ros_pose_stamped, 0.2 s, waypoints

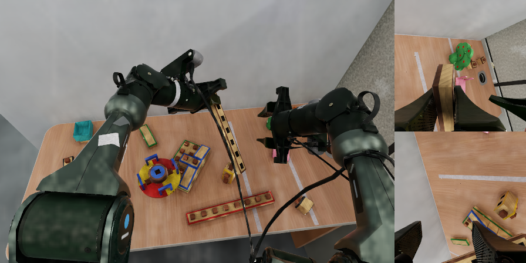R 297 -166 206, 54 25 -80, -84 15 -52, 53. L 366 -47 243, 37 -70 -61, -22 -71 67, 15. Camera -31 33 657, 59 -6 -80, -10 -100 0
right_pose: {position: {x: 0.2972, y: -0.1657, z: 0.2065}, orientation: {x: -0.646, y: 0.696, z: -0.096, w: 0.299}}
right_gripper: {position: 0.0533}
left_pose: {position: {x: 0.3662, y: -0.0469, z: 0.2425}, orientation: {x: 0.898, y: -0.032, z: 0.219, w: 0.381}}
left_gripper: {position: 0.0154}

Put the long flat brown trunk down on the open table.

right_pose: {position: {x: 0.3040, y: -0.1179, z: 0.2160}, orientation: {x: -0.525, y: 0.771, z: 0.040, w: 0.357}}
right_gripper: {position: 0.0526}
left_pose: {position: {x: 0.3762, y: -0.0137, z: 0.2729}, orientation: {x: 0.851, y: -0.127, z: 0.357, w: 0.363}}
left_gripper: {position: 0.0000}
